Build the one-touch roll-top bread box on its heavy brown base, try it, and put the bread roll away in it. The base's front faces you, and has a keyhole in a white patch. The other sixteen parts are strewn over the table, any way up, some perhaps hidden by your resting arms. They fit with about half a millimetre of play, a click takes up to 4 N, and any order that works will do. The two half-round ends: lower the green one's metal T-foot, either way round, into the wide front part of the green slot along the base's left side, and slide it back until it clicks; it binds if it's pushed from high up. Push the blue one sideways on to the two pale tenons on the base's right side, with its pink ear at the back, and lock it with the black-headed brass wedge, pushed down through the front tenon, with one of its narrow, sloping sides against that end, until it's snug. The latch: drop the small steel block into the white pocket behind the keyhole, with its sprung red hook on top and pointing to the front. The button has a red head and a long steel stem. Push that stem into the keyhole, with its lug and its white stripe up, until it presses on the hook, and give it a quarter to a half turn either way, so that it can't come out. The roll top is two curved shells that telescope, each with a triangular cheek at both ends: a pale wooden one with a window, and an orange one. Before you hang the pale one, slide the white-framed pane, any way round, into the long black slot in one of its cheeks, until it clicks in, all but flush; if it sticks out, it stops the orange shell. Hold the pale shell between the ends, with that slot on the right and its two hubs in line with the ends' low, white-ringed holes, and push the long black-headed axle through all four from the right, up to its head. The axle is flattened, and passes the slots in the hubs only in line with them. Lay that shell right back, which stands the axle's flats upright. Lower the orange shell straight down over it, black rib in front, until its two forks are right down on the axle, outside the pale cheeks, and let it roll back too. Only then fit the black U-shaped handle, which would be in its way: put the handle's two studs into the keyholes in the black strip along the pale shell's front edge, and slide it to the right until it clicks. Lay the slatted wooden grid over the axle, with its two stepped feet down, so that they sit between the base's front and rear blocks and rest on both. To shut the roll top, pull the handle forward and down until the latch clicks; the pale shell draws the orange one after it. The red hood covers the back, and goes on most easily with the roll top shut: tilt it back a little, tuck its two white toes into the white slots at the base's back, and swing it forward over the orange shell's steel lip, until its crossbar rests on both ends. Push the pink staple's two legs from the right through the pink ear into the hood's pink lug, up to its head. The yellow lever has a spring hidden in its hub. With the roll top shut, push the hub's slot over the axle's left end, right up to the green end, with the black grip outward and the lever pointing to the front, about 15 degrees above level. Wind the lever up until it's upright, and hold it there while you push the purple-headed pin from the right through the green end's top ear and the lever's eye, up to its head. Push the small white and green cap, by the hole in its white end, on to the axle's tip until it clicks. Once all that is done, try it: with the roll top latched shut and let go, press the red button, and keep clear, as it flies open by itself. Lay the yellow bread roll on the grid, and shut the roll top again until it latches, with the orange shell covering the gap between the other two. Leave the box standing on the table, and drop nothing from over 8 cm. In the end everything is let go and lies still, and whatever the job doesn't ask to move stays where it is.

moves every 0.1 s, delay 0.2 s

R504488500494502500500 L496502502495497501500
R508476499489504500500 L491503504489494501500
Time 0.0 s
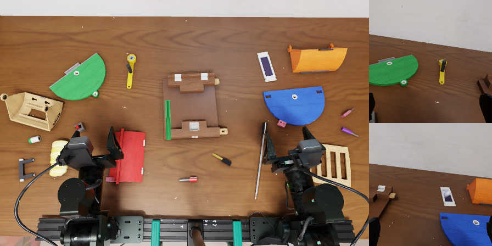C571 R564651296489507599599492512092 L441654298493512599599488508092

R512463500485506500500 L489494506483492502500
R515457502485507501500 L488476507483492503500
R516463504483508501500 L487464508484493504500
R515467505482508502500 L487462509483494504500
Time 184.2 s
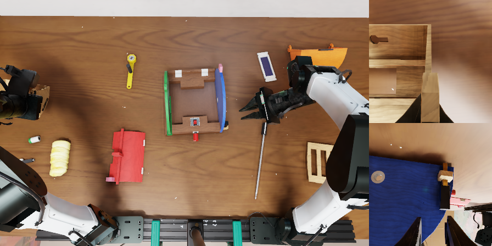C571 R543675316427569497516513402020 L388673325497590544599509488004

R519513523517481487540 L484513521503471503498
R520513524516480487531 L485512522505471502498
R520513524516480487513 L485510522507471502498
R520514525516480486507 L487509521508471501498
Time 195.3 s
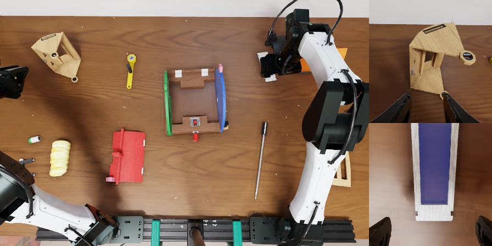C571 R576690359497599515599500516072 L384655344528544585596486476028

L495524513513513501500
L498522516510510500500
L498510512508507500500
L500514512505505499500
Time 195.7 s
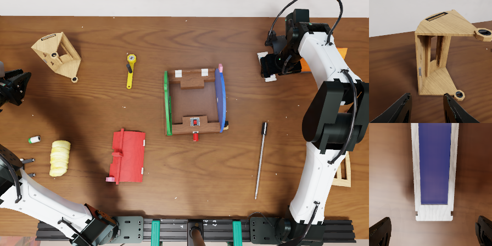C571 R576690359497599515599500516072 L379666347539532586592494461028

L502519515504505499500
L503525518503504499500
L504521514502504497500
L504517511501503497500
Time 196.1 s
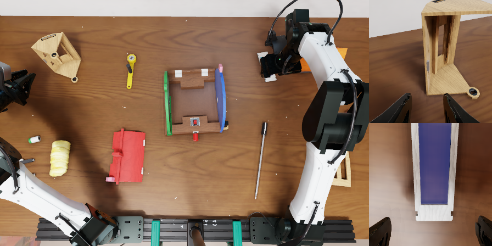C571 R576690359497599515599500516072 L378674351541529586591499458028

L501512511502502498500
L501511511502501498500
L502512509500501496500
L502510507499501496500
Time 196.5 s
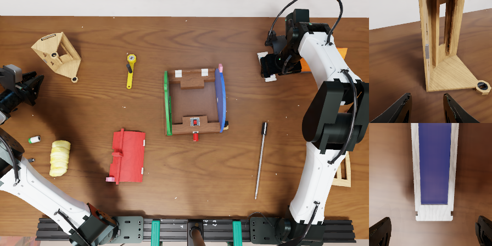C571 R576690359497599515599500516072 L379682355542529586590500456028

L500504506500500497500
L500501507
L501501508
L503504508499501497500
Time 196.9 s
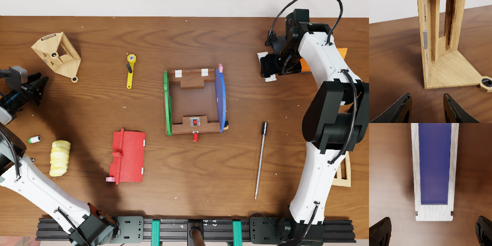C571 R576690359497599515599500516072 L380686356543528586589500455028

L503506509499501497500
L502504509
L501501507
L499499505
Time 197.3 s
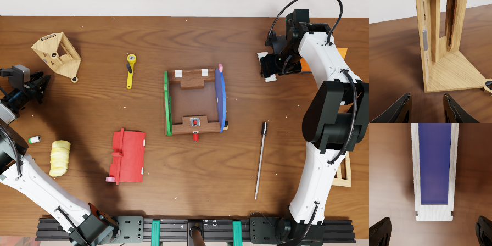C571 R576690359497599515599500516072 L381687358543528586589500455028

L498497504
L497497504
L498497504
L498498503
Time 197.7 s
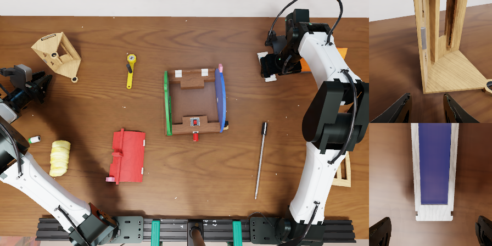C571 R576690359497599515599500516072 L382688359544529585589499455028

L499498502
hold
hold
hold
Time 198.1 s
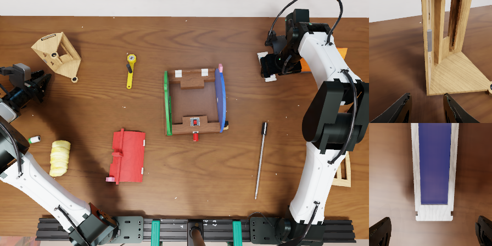C571 R576690359497599515599500516072 L381688360543528586589498455028

hold
hold
hold
hold
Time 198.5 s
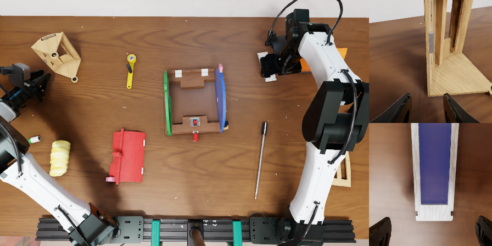C571 R576690359497599515599500516072 L381687360544528586589498455028

hold
L501501501
L500501502500502500500
L501501504500503500500
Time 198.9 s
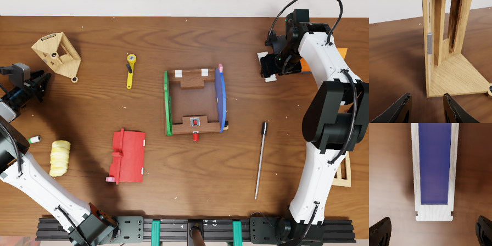C571 R576690359497599515599500516072 L381687360544527585589498455028

L502501504500504500500
L503501504501505501500
L503501504501505502500
L503500504502505502500
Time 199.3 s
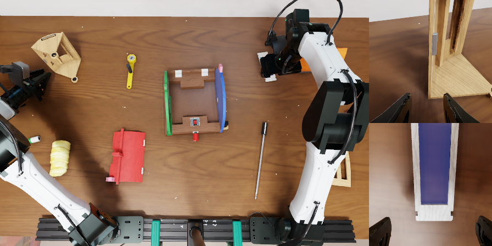C571 R576690359497599515599500516072 L381688361547528584588495453028

L503500504502505503500
L505501506502504503500
L506502507502502503500
L507503508
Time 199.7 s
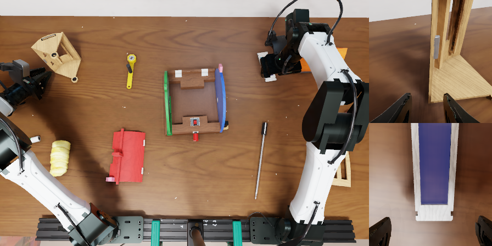C571 R576690359497599515599500516072 L382688362550528582586494449028

L507504508
L505505508
L504505508
L502504506
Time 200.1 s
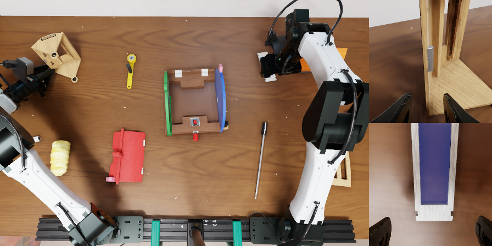C571 R576690359497599515599500516072 L384688365552527581585498447028

L501504507
L500504508
L500505507
L499504505
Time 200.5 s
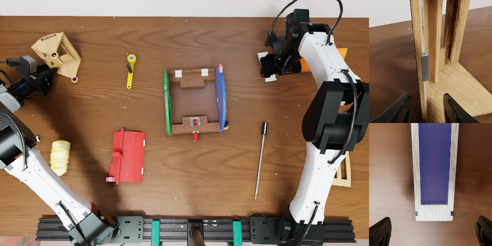C571 R576690359497599515599500516072 L386689367553526581584497446028

L498503503
L497502502
L497502501
L497502501
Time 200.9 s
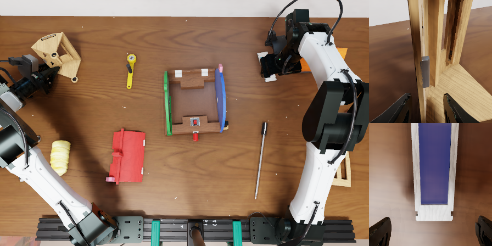C571 R576690359497599515599500516072 L387689368553526581584496446028

L497502501
L498502500
L499501500
hold
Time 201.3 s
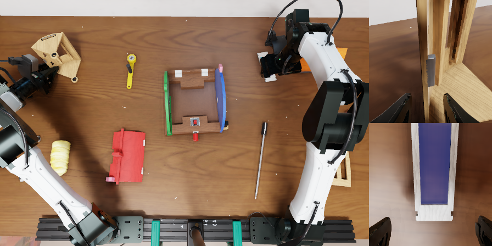C571 R576690359497599515599500516072 L386690368551527582585497448028

L500500500500500500473
L501500500500500500473
L501500500500501500492
hold
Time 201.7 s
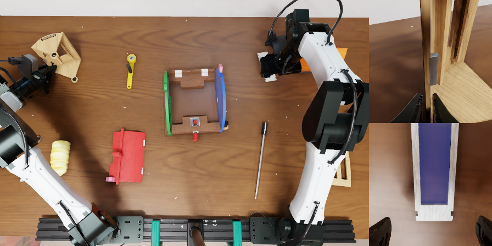C571 R576690359497599515599500516072 L386690368551528582585497448006

hold
hold
L501494500
L501489499
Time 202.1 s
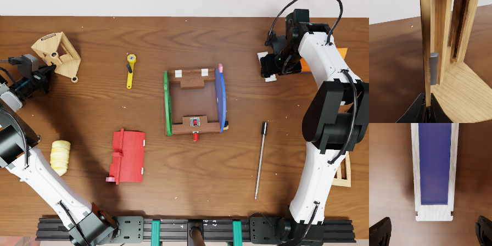C571 R576690359497599515599500516072 L386690368550528582585497448003

L501474499
L501460499
L500461500
L498462502505500504498
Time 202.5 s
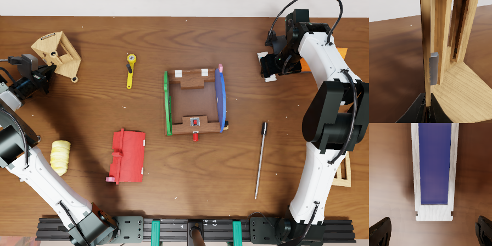C571 R576690359497599515599500516072 L386690368551529581585493448003

L498464503506500505498
L498467503506500504498
L498469502506500504498
L499470502505500503498
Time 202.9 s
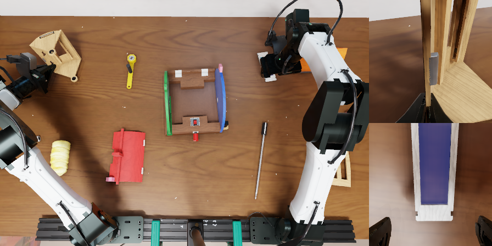C571 R576690359497599515599500516072 L386688368552530580585492448003

L500474501504500502498
L500484500
L501496498
L502505498
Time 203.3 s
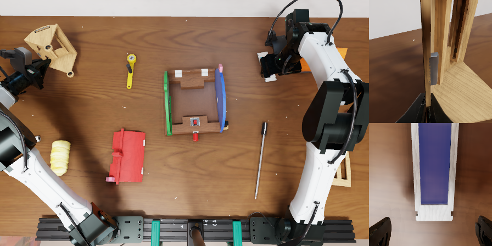C571 R576690359497599515599500516072 L385680369550527582586498448003

L502505498
L501503499
L500503499
L500502500
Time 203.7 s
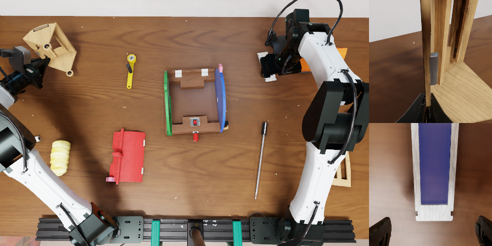C571 R576690359497599515599500516072 L386680368550527582586497448003

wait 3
L500502500
L500502500
L500502500
L500502500
R501503501 L500502500
R503506501 L499502500
R503509501 L500502500
R501512501 L500502500
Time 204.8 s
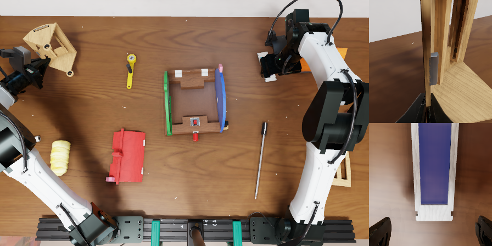C571 R576690359497599515599500516072 L386680368551527582585497448003

R501514499 L500502500
R501515498 L500502500
R501511498
R501511498
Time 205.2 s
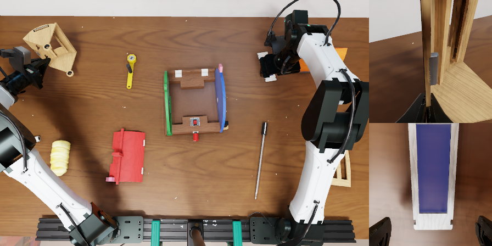C571 R576692360498599516599500516072 L386680368551527582585497448003

R501511499
R501510498 L500502500
R501509497
R501506497
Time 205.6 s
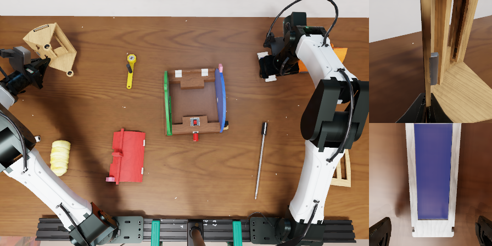C571 R576694360498599516599500516072 L386680368551527582585497448003

R501505497
R501505497
R501505498
R501504499
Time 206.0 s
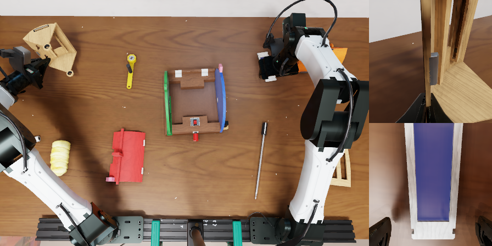C571 R576694360497599516599500516072 L386680368551527582585497448003

R501503499
hold
hold
R501500500500500500460
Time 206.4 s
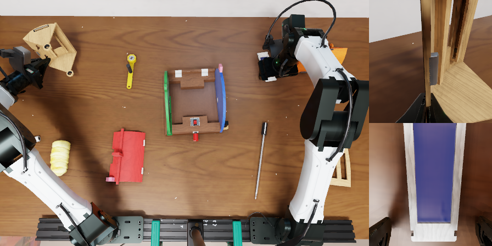C571 R576696360497599515599500516072 L386680368551527582585497448003

R501500500500500500460
R501500500500500500477
R501500500500500500490
R501500500500501500490
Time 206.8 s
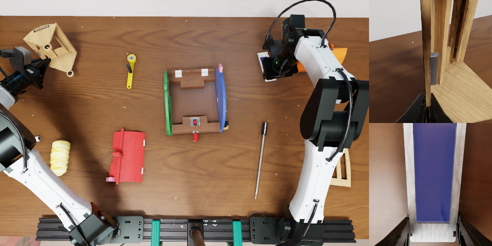C571 R576696360498599515599500516039 L386680368551527582585497448003

R501500500500501500490
R500494500
R500488499
R500474500
R500460501
R500462506503500500490
R500468512507500499490
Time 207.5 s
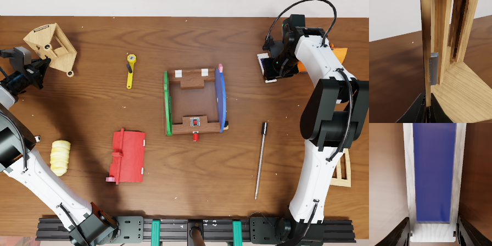C571 R576695358497599513599500516039 L386680368551527582585497448003

R500474511507501499490
R500477508505501500490
R500477508505501500490
R500477509506500500490
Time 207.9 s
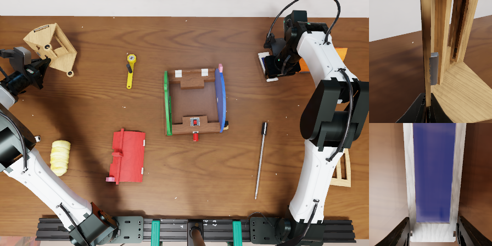C571 R576692357497599510599501516039 L386680368551527582585497448003

R500480508505500500490
R500482506504500500490
R500485505504500500490
R500490503
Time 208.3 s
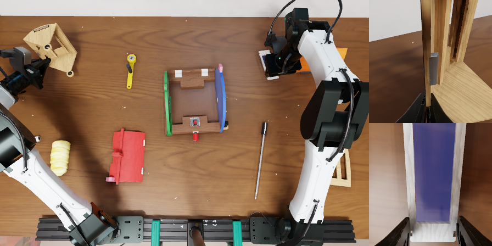C571 R576690358497599512599501516039 L386680368551527582585497448003

R500497501
R500502500
R500504499
R500503499
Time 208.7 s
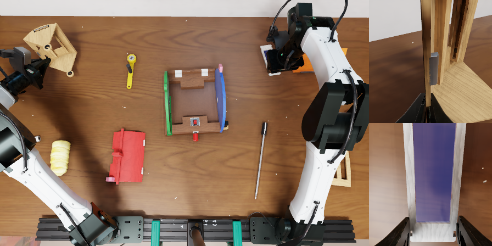C571 R576685360498599515599500517039 L386680368551527582585497448003

R501503499
R500503499
R500503499
R500504499
R500503499
R500503498
R500503498
R494486496 L511490505502503504498
R489468493500500501490 L523479510505506508498
R482456492502500503490 L533473514508508511498
R478446496506500504490 L536467515511509513498
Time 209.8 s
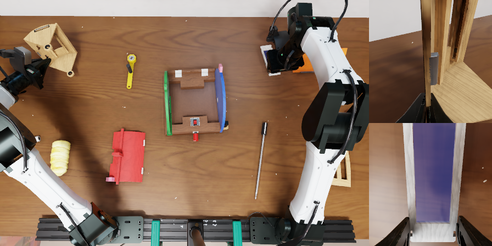C571 R576685358497599513599500516039 L387680369551527581585497447003

R472442495507500505490 L534461513512508515498
R476457498506500505490 L521463507510505512498
R475463494505500505490 L520462506511504513498
R473466489503500506490 L524463506512505513498
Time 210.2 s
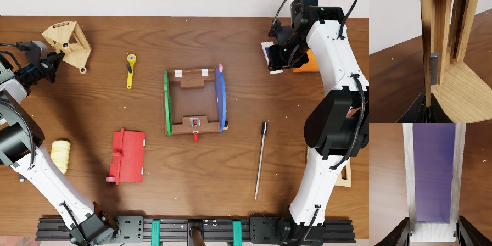C571 R572672354496599514599502516039 L399678373558527577579507439003

R469462483502500507490 L531464507512506513498
R473469487503500506490 L525467505510505511498
R473471484502500507490 L525467504511505511498
R472474479500500507490 L526466503512505512498
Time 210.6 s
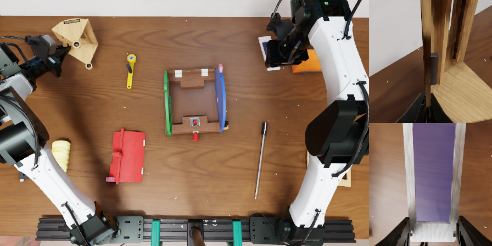C571 R566662351492598517599506515039 L407673376560525576574519435003

R469474474499500508490 L530464504513505513498
R473479480500499507490 L525467503511504511498
R473479477500500507490 L526466502511504511498
R473479473498500508490 L527467501512504511498
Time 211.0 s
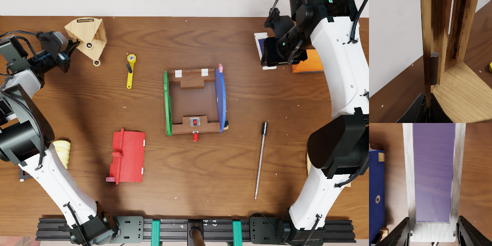C571 R559653346487597520598510515039 L415668378563524574567531432003

R469477468498500509490 L531466501513505512498
R474481476499499507490 L525469500511504510498
R474482474499499508490 L526468499512504510498
R474484470497500508490 L526468498513504510498
